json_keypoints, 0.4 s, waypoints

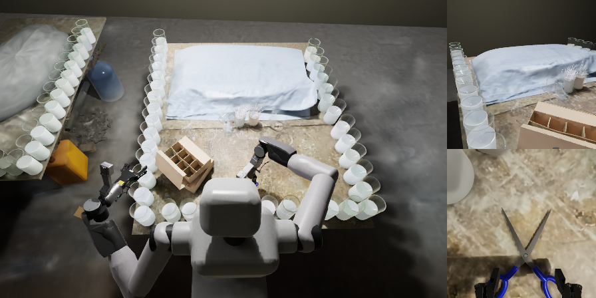R 385 -98 32, -24 25 -94, 70 71 1, 70. L 355 428 283, 88 -37 -31, -37 -93 5, 70. Camera -142 34 1265, 51 -1 -86, -1 -100 0
{"right": {"points": [414.0, -127.8, 144.5, 353.6, -130.2, 31.6, 416.6, -66.2, 32.2]}, "left": {"points": [249.2, 472.1, 319.8, 337.7, 386.0, 285.2, 371.4, 469.8, 281.0]}}

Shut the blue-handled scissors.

{"right": {"points": [408.8, -123.6, 126.7, 347.6, -127.0, 14.1, 410.7, -62.4, 14.1]}}
